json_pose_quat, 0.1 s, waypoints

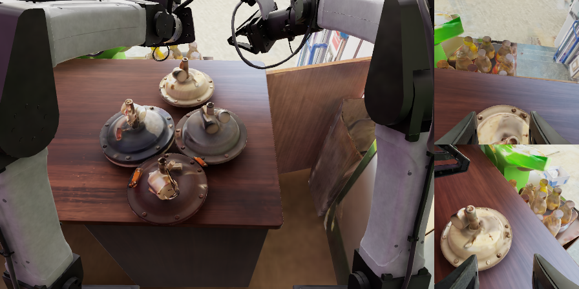R 530 -48 189, 43 77 -47, 88 -48 4, 43. L 537 98 199, 85 1 -53, 7 -99 10, 40. Camera -85 -1 556, 62 0 -78, 0 -100 0
{"right": {"position": [0.530, -0.048, 0.189], "rotation": [0.248, -0.733, -0.447, -0.448], "gripper": 0.043}, "left": {"position": [0.537, 0.098, 0.199], "rotation": [0.025, 0.873, 0.055, 0.485], "gripper": 0.040}}

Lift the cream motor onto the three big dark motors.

{"right": {"position": [0.517, 0.027, 0.154], "rotation": [0.339, -0.668, -0.444, -0.491], "gripper": 0.038}, "left": {"position": [0.514, 0.118, 0.142], "rotation": [0.166, 0.857, -0.193, 0.448], "gripper": 0.045}}
